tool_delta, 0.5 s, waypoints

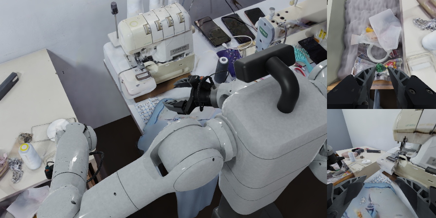R 28 1057 809, -84 40 36, 39 0 92, 78. L -310 1225 559, -26 96 -11, -42 0 91, 30. Camera 1178, 0 81 58, 100 0 0

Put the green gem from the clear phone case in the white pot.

R500500500500500500501 L528490561500500500470
